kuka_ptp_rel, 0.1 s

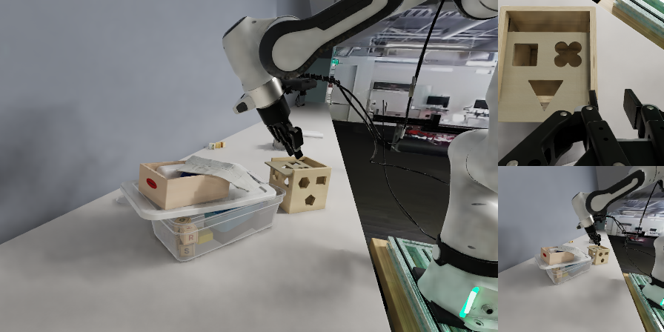R joints 0 -3 1 -121 -21 91 -33, 408 -95 194, -45 -36 -82, -63 78 1, 32. Camera 362 614 358, 23 -93 -29, -96 -26 7

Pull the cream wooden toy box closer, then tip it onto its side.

PTP_REL {A1 -0.05, A2 0.02, A3 -0.06, A4 -0.23, A5 -0.05, A6 0.26, A7 0.00}
GRIP(31.1)
